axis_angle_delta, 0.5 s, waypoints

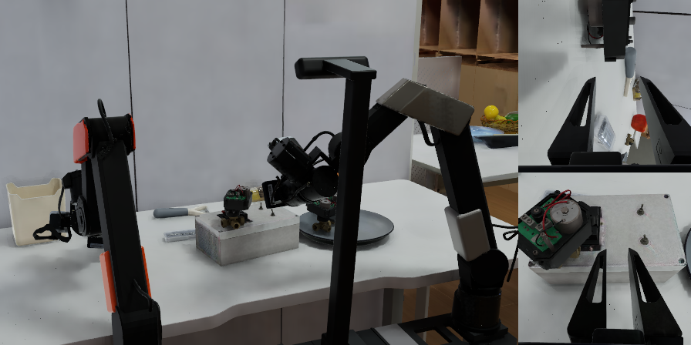R 239 5 138, 91 13 -39, 14 -99 -1, 18. L 443 295 49, 85 -37 -38, 33 -18 93, 36. Camera -902 494 528, 89 -36 -26, -38 -93 0

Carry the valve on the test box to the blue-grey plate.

right position: -3.5 4.5 -0.6; rotation: -0.01 0.85 -0.52 6.5; gripper: 3.4
left position: 0.0 0.0 0.0; rotation: -0.06 0.68 -0.73 0.1; gripper: 3.7
